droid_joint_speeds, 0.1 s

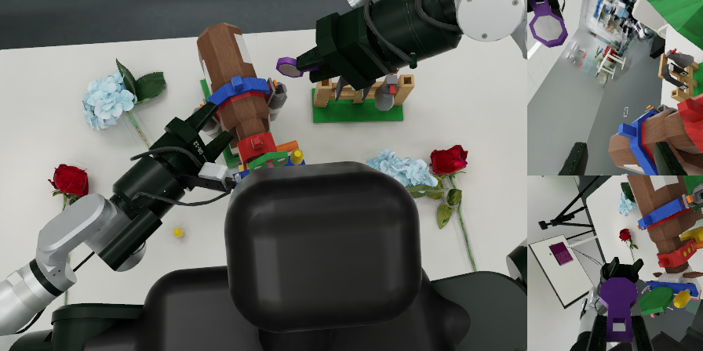R joints -87 -79 46 -104 -133 64 -29, 355 -64 512, -3 79 -62, -28 -60 -75, 19. L joints -10 61 -27 -138 -11 11 97, 334 82 366, 68 -72 -13, -44 -25 -86, 58. Camera 60 26 1192, 22 -2 -98, -8 -100 0

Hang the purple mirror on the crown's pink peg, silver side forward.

[-0.53, 0.16, 0.21, -0.35, 0.14, 0.77, 0.44, 1.00, 0.60, 0.01, 0.03, 0.21, 0.02, -0.25, -0.07, 0.33]
